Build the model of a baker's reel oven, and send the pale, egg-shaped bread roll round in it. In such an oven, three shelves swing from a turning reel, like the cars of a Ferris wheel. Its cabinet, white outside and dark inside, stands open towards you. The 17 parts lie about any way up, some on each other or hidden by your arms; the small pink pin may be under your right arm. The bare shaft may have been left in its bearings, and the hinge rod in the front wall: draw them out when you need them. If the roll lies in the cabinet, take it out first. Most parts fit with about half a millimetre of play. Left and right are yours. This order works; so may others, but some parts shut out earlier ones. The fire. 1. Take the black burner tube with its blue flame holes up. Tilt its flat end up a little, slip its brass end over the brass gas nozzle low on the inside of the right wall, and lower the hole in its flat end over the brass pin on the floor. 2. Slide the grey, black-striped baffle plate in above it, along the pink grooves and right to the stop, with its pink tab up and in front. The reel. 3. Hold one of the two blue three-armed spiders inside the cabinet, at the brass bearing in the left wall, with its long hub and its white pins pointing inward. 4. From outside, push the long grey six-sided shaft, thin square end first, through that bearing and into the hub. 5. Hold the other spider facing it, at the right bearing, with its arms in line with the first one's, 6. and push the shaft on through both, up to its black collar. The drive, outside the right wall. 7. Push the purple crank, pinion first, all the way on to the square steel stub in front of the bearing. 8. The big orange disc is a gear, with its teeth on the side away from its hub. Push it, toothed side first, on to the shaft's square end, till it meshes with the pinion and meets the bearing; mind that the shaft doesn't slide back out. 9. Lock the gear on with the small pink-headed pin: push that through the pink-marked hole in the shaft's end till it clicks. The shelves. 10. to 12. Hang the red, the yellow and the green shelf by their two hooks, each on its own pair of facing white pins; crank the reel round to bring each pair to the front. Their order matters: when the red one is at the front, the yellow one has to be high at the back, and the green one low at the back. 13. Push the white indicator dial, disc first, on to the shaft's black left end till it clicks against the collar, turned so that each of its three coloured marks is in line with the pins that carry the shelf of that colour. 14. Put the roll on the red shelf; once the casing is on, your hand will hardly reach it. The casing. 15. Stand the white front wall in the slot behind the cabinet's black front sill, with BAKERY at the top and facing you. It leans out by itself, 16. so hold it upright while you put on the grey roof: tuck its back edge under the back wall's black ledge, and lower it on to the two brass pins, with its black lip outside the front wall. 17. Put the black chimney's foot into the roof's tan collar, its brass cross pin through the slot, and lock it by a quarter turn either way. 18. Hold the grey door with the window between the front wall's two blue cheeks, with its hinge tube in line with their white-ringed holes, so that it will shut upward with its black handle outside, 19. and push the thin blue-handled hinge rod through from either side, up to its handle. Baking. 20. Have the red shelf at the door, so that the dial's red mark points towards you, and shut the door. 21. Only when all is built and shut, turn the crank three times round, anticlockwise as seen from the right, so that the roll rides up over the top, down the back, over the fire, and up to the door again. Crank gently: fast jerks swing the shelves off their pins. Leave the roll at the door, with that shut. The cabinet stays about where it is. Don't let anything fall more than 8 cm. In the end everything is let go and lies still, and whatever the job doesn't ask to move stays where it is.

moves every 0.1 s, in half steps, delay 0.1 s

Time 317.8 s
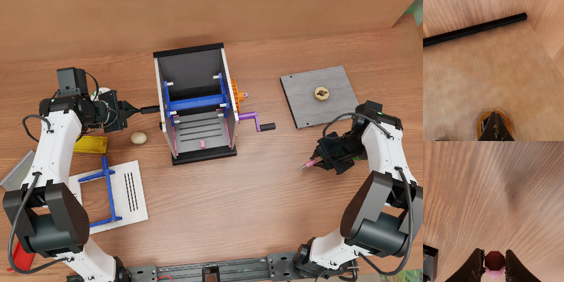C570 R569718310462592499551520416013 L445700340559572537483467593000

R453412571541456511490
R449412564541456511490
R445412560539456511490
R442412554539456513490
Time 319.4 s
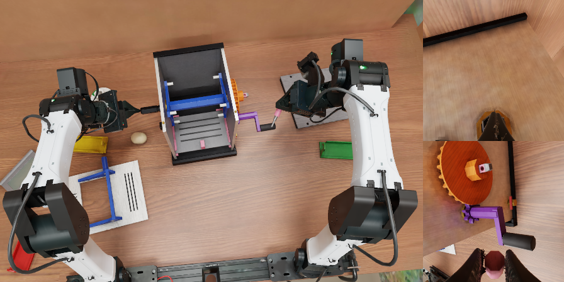C570 R539681335440578517580560508013 L445700340559572537483467593000

R468476524545454509490
R468476524545456509490
R466476524547456509490
R466476520547456509490
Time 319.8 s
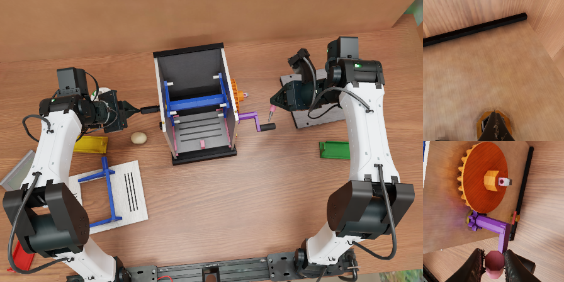C570 R535680339435573519574557535013 L445700340559572537483467593000

R469478518545456509490
R469482516545456509490
R469482518547458509490
R469480516547458509490
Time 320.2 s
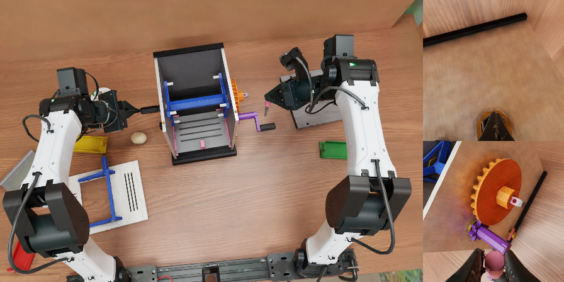C570 R532680342430568520564548560013 L445700340559572537483467593000

R469482510545458511490
R469486510545458511490
R469484512547460509490
R469484508547460509490
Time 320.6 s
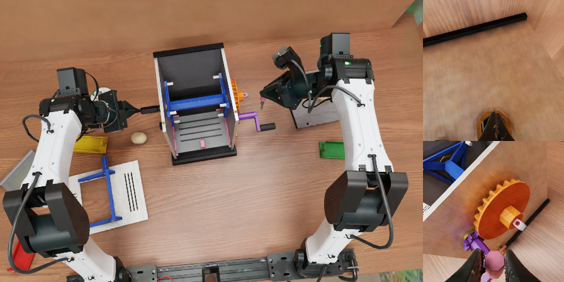C570 R529679345425562521550534580013 L445700340559572537483467593000

R469486506545462509490
R471488506545462511490
R472490504545462511490
R472492504545462511490
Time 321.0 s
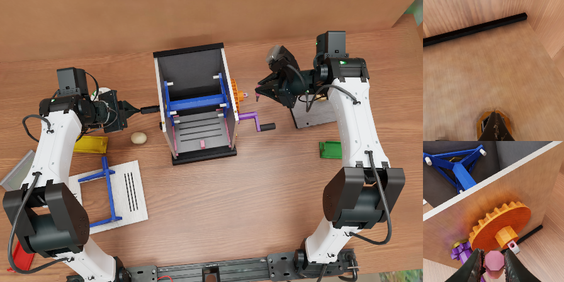C570 R525678347420556521535514593013 L445700340559572537483467593000

R472492502547464511490
R474494502543466511490
R476498500537470511490
R482498499527478510490
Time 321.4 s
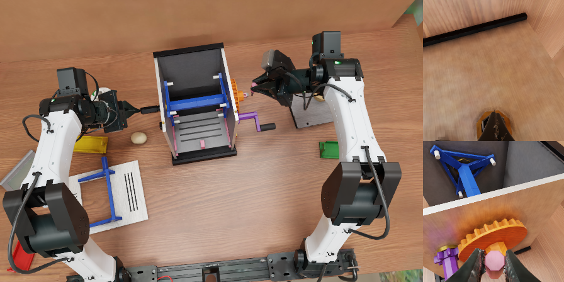C570 R522678349416550520519494598013 L445700340559572537483467593000

R486500499519484509490
R488504497515486509490
R488504497512488507490
R490506497506490506490
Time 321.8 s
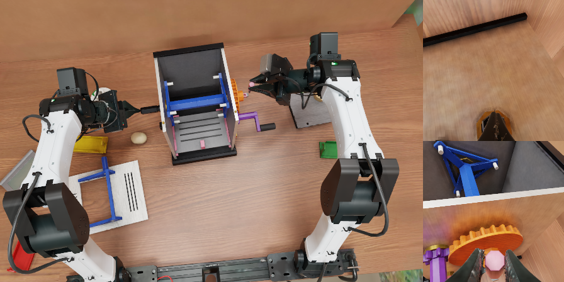C570 R521680349414547519513484598013 L445700340559572537483467593000

R490506497504494506490
R492502497503494508490
R492498495501496508490
R492492495499496508490
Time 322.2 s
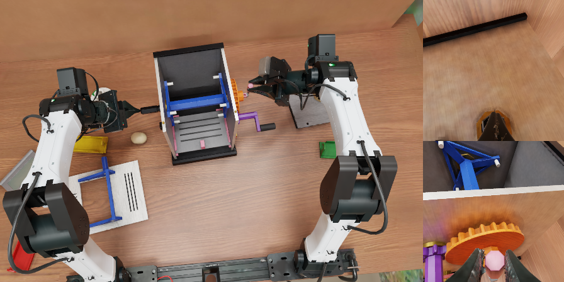C570 R520682350414547519511482598013 L445700340559572537483467593000

R492492493499496508490
R492490493499496508490
R492490493499496508490
R492492493500496506490
R492492493500496506490
R492492493500496506490
R494492496500496506490
R494492496500496506490
R494492496500496506490
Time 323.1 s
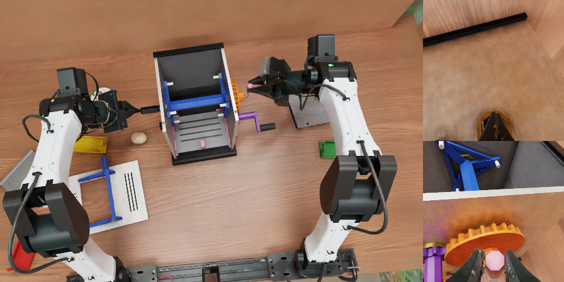C570 R520682350414547518511481598013 L445700340559572537483467593000

R496492496500496506490
R496492498500496506490
R496492498502498506490
R496492500
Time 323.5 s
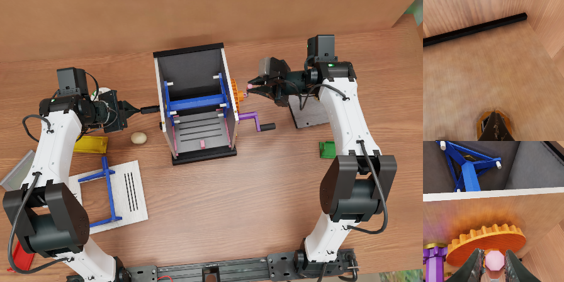C570 R520682349413546518510482598013 L445700340559572537483467593000

R496492498
R496490496 L502498498
R496490496
R496490496 L502498498
R496488496
R496488496
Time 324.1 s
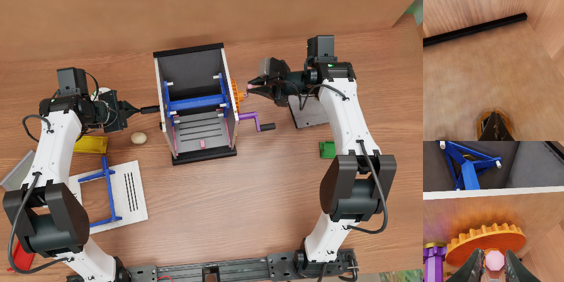C570 R520682349413546518510482598013 L445700340559572537483467593000

R496490498
R498490498 L502498498
R498490498
R496490498
R496490496500498504490 L502498498
R494494498500496506490
R492498497502496506490 L504498498
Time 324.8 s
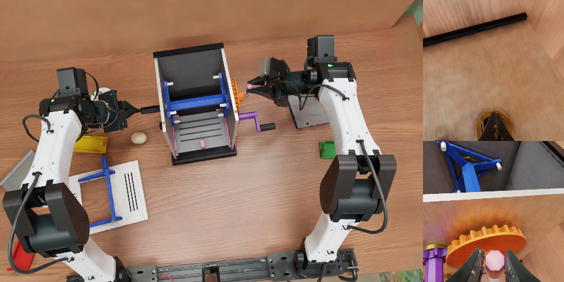C570 R520682349413545518510482598013 L445700340559572537483467593000

R492502497502496506490
R492508499
R494508498
R496506500
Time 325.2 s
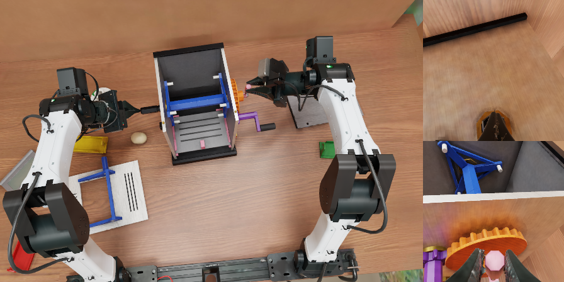C570 R519682349412544517509481598013 L445700340559572537483467593000

R496504498
R496502500
R498506500500500500490
R500506502
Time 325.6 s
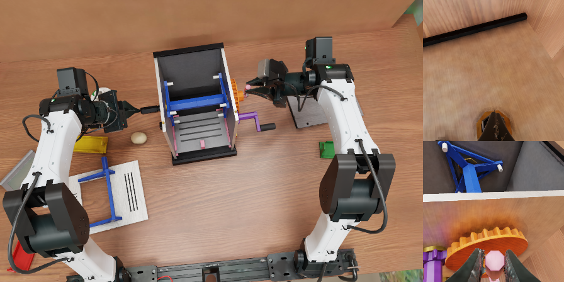C570 R519682349412544517509480598013 L445700340559572537483467593000

R500506500
hold
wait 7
R498502500
R496504502
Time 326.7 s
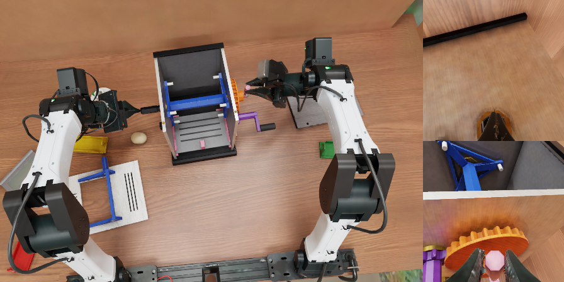C570 R519683349412544517509480598013 L445700340559572537483467593000

R496504502
R496506502
R496508502
R498506500
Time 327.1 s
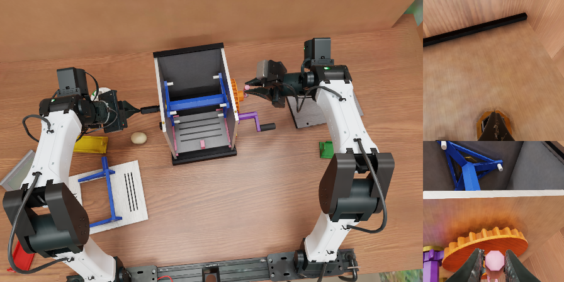C570 R518683350412543517509479597013 L445700340559572537483467593000

hold
hold
hold
hold
hold
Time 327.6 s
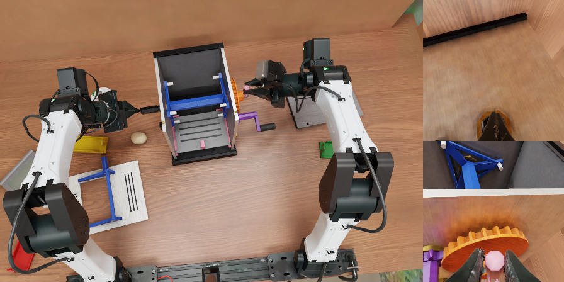C570 R518684350412543517509480597013 L445700340559572537483467593000

hold
hold
hold
hold
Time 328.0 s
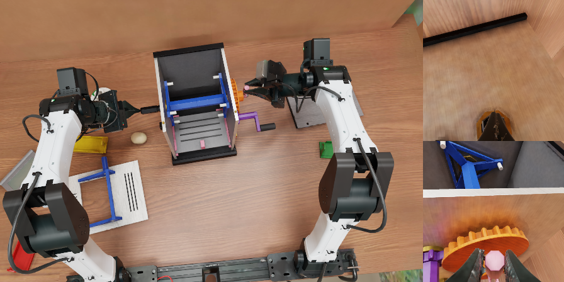C570 R518684350412544517509480598013 L445700340559572537483467593000

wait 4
R498502500
hold
R498506500
R498508500
R498510500
R498512500
R498512500
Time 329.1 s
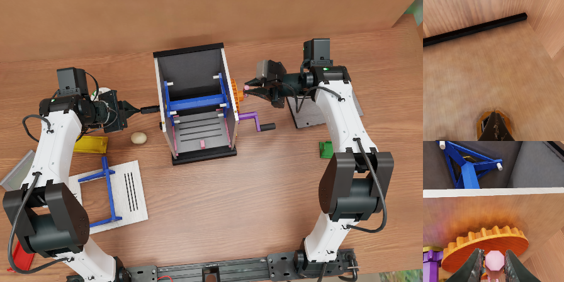C570 R518684350411543517510480598013 L445700340559572537483467593000

R498514500
R498514500
R498514500
R498516502
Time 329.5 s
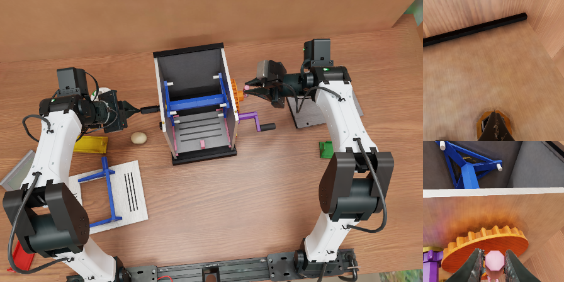C570 R518684350411542517510481598013 L445700340559572537483467593000

R500516502
R500516502
R500516502
R498516502
R498516502
R500516502
R500516502
R500516502
R498516502
R508518507498500500490
R515520509498500502490
R512512501500500502490
R507504490504500498490
R503506490
R497508488500500494490
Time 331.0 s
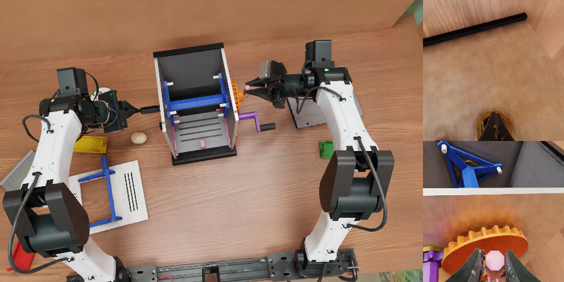C570 R519684350410539517510480598013 L445700340559572537483467593000

R495518492496500494490
R494526496494500494490
R496526504494502494490
R497526510492502495490
R497526512492502495490
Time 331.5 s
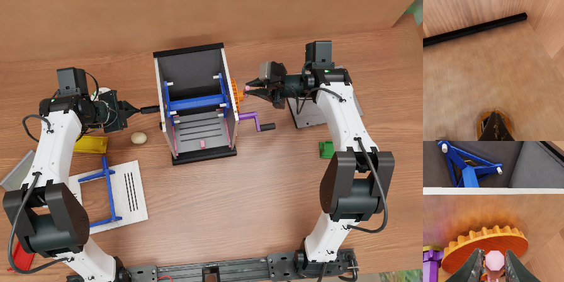C570 R519684350410539517510479597013 L445700340559572537483467593000

R503526512494502496490
R509526515
R505524508498500494490
R502520504501500492490
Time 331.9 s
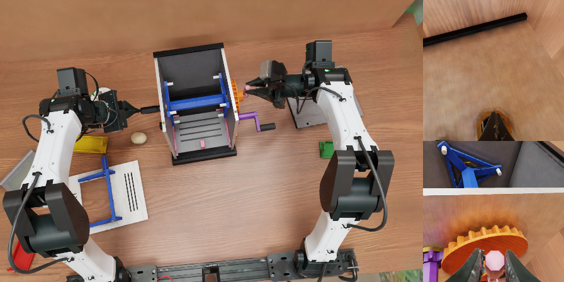C570 R519684350409538517510481598013 L445700340559572537483467593000

R500520500501500492490
R500520500501502490490
R500520500501502490490
R500522500501502490490
R500520500501500492490
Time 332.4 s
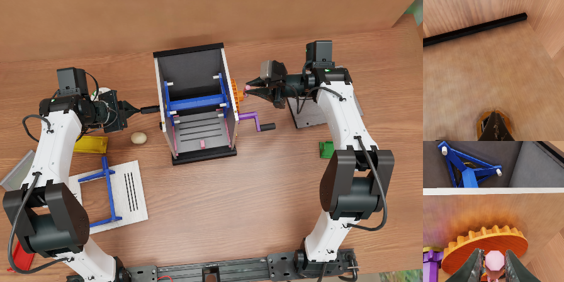C570 R519684350409538517510481598013 L445700340559572537483467593000

R500520500499502492490
R500520500501502492490
R500520500499502492490
R500520500499502492490
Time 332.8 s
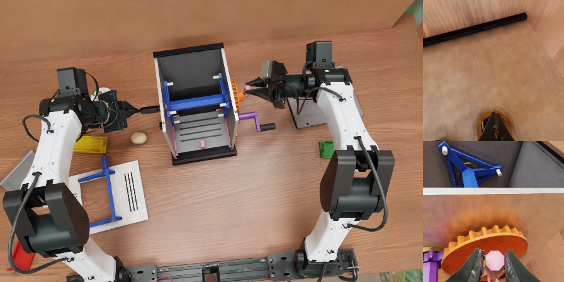C570 R519684350409538517510481598013 L445700340559572537483467593000

R500520502499502492490
R506520506499502492490
R509520511497502492490
R508514503501502492490
R506506494505502490490
R501508490503502490490
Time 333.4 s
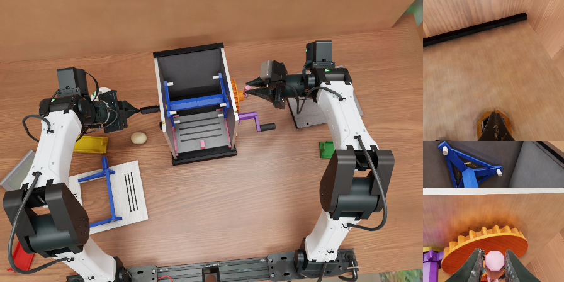C570 R519684350409538516510481598013 L445700340559572537483467593000

R495512488501502490490
R493516491497502490490
R490522493493502489490
R494524504493502491490
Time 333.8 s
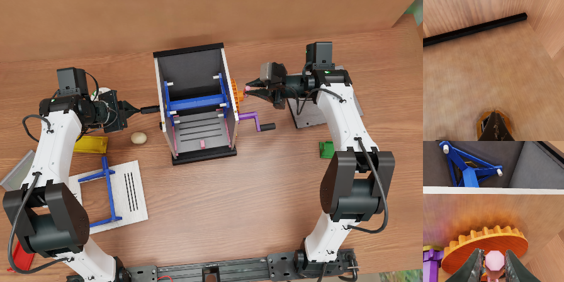C570 R519684349409538517509478597013 L445700340559572537483467593000

R495526512491502491490
R495526514491502491490
R501526516495502492490
R505526514496502494490
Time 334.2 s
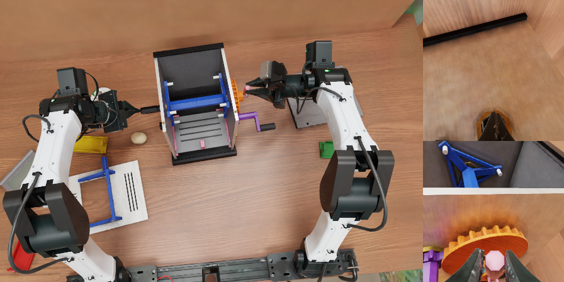C570 R519684350409538517510481598013 L445700340559572537483467593000

R507526515498502494490
R503524510499502492490
R502522504501502490490
R500522500501502490490
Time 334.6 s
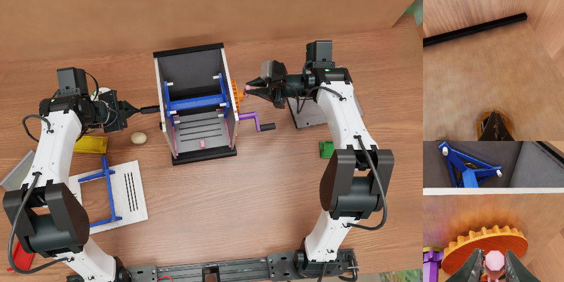C570 R519684350409537516510481598013 L445700340559572537483467593000

R500522500501502490490
R500522500501502490490
R500522502499502490490
R500522502499502490490
R500522502499502490490
R500522502499502490490
R500522502499502490490
R500522502499502490490
R500512500501502492490
R498504500501500492490
R498496498501500492490
R498488498503500492490
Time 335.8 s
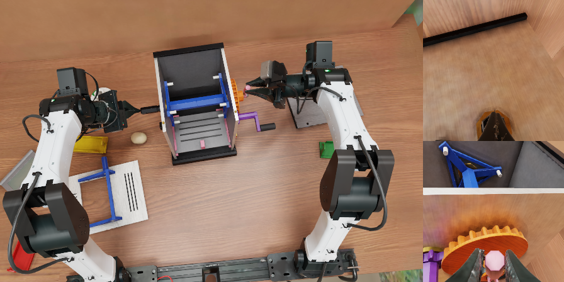C570 R519684350409537516510481598013 L445700340559572537483467593000

R500482496503502492490
R500476498504502494490
R500478498504502494490
R500480498504500494490
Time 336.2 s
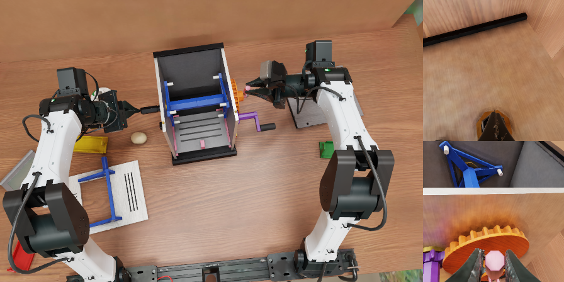C570 R519684350409538516509481598013 L445700340559572537483467593000

R500486500504502494490
R500490502506500494490
R500492502504500494490
R500494502506500494490
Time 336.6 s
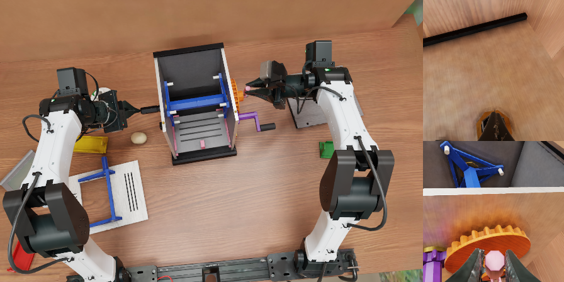C570 R519684349409539516509482598013 L445700340559572537483467593000

R500494504506500494490
R500494502504500494490
R500494502504500494490
R500494502506500494490
R500494504506500494490
R500494502504500494490
R500494502504500494490
R500494502506500494490
R500492502506500494490
R500494502504500494490
R500494502504500494490
R500494502506500494490
R500494504506500494490
R500494502504500494490
R500494502504500494490
R500494502506500494490
R500494504506500494490
R500494502504500494490
R500494502504502494490
R500494502506500494490
R500494502504500494490
R500494502504500494490
R500494502504502494490
R500494502506500494490
R500494502504500494490
R500494502504500494490
R500494502504502494490
R500494502506500494490
R500494502504500494490
R500494502504500494490
R500494504504502494490
R500494506506502494490
R500496504504500494490
R500498506504500494490
R500500506504500494490
R500502506504500494490
R500504506504500494490
R499508508504500494490
R499508508504500494490
R499510508504500494490
R499510508504500494490
R499510508504500494490
R499510508504500494490
R500510506504500494490
R500510506
R500510506
R500510506
R500510506
R505516508498502494490
R509520511496502494490
R508512503498502494490
R505504492502502494490
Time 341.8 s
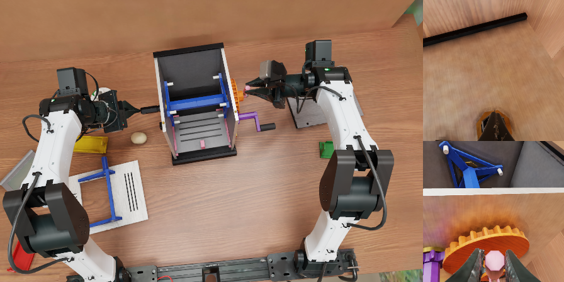C570 R519684350409539516509482598013 L445700340559572537483467593000

R501506490502502494490
R495508488501500492490
R495516492495502492490
R492524493493502491490
